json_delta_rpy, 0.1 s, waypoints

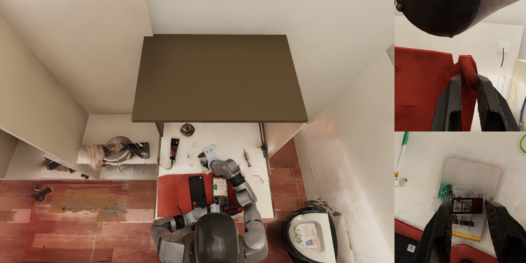R 370 -4 31, 42 24 -87, 44 -90 -4, 30. L 134 -123 108, 10 -95 29, -99 -8 8, 12. Camera 56 59 1055, 43 -1 -90, -1 -100 1

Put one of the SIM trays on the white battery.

{"right": {"position": {"x": 0.4, "y": 2.5, "z": -7.0}, "rotation": {"roll": 0.2, "pitch": 0.4, "yaw": 1.0}, "grip": 0.33}, "left": {"position": {"x": -2.2, "y": 0.0, "z": -5.5}, "rotation": {"roll": 2.1, "pitch": 0.3, "yaw": -0.4}, "grip": 0.00}}
